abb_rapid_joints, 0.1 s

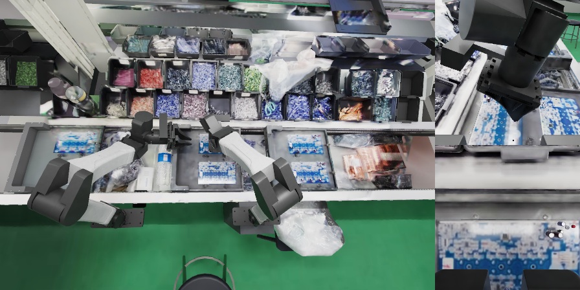R joints 32 99 61 -35 10 30, 281 -116 129, 33 0 -95, 0 -100 1, 3. L joints -24 97 44 24 59 23, 294 3 200, 7 -96 -26, -100 -9 4, 18. Camera 36 -67 956, 31 -6 -95, -1 -100 6
T_ROB_R: MoveAbsJ [31.5,99.4,61.1,-35.3,10.1,30.1], vmax, fine, tool0;
T_ROB_R: g_MoveTo 3.4;
T_ROB_L: MoveAbsJ [-23.6,96.7,43.5,23.7,58.6,23.2], vmax, fine, tool0;
T_ROB_L: g_MoveTo 18.2;

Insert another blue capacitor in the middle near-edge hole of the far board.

T_ROB_R: MoveAbsJ [31.5,99.5,61.1,-35.3,10.1,30.1], vmax, fine, tool0;
T_ROB_R: g_MoveTo 24.6;
T_ROB_L: MoveAbsJ [-23.7,95.7,52.5,15.3,53.3,19.7], vmax, fine, tool0;
T_ROB_L: g_MoveTo 18.4;
